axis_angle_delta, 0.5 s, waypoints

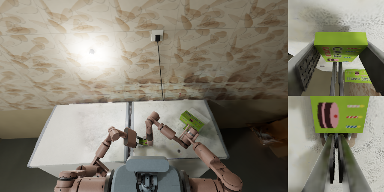R 415 -33 31, 1 -6 -100, 100 8 1, 3. L 412 48 33, 5 -66 -75, 100 8 0, 51. Camera -118 5 1244, 66 1 -75, 1 -100 -1

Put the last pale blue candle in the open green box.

right position: 0.0 0.2 0.1; rotation: 0.42 -0.91 0.02 0.5; gripper: 0.2
left position: 0.0 0.0 0.0; rotation: -0.18 -0.56 -0.81 0.1; gripper: 4.8
